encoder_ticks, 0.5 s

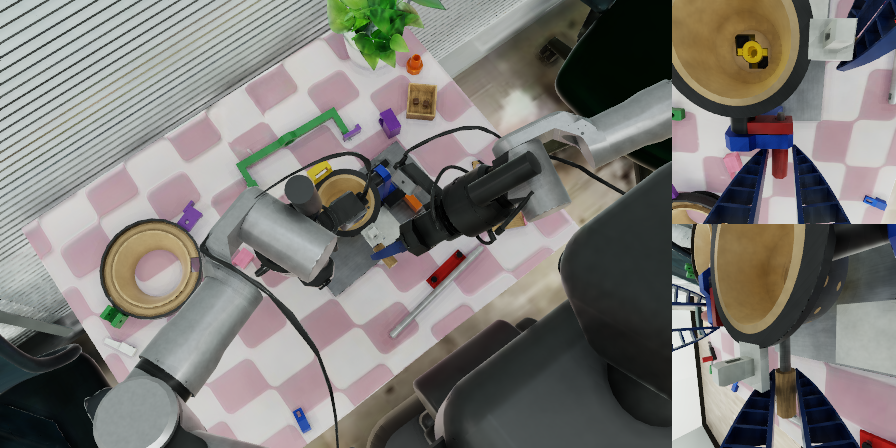R joints -42 -54 74 -115 -44 26 -12, 280 19 84, 22 69 -69, 4 -71 -70, 18. L joints -69 57 -75 -107 76 69 108, 342 121 118, 1 -14 -99, -100 -8 0, 24. Camera 153 208 1120, 20 -15 -97, -59 -81 0
1574,1433,2887,744,1545,2340,1908,18,1259,2700,1194,825,2910,2833,3279,24

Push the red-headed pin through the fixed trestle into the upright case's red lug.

1574,1433,2887,744,1545,2340,1908,0,1229,2738,1220,788,2957,2867,3278,23
